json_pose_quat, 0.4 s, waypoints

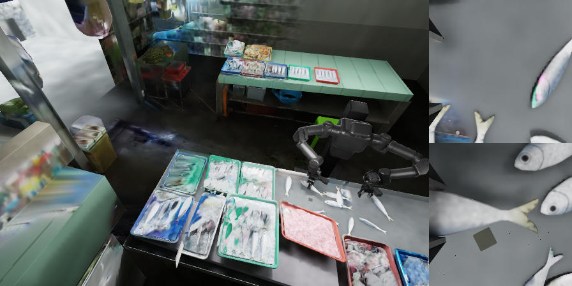R 406 -220 98, 6 15 -99, 94 -35 0, 55. L 339 218 99, 21 8 -97, 34 -94 0, 69. Camera 1717 -632 1717, -66 -26 -71, -37 93 0
{"right": {"position": [0.406, -0.220, 0.098], "rotation": [0.046, -0.820, -0.567, -0.067], "gripper": 0.055}, "left": {"position": [0.339, 0.218, 0.099], "rotation": [0.020, -0.978, -0.172, -0.113], "gripper": 0.069}}

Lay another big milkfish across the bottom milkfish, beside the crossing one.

{"right": {"position": [0.397, -0.169, 0.094], "rotation": [0.062, -0.621, -0.780, -0.049], "gripper": 0.050}, "left": {"position": [0.307, 0.339, 0.098], "rotation": [0.026, -0.961, -0.264, -0.084], "gripper": 0.070}}
